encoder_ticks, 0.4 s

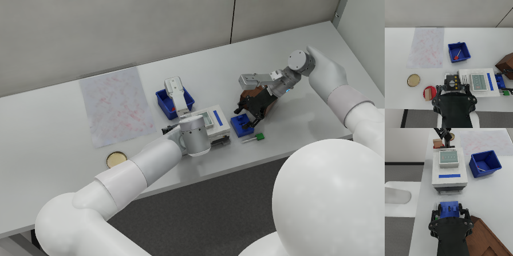R joints 74 20 -89 -24 40 -10 78, 563 -122 56, -4 67 -75, 100 6 0, 56. L joints -82 32 95 -98 -129 10 70, 548 102 125, 64 4 -77, 7 -100 1, 33. Camera -76 235 1119, 51 -15 -84, -28 -96 0
2886,2278,1037,1779,2505,1936,2938,56,1115,2410,3125,932,580,2165,2847,33

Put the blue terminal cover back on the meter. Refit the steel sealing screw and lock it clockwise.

2875,2255,1037,1824,2504,1907,2947,58,1109,2403,3151,939,583,2149,2832,33
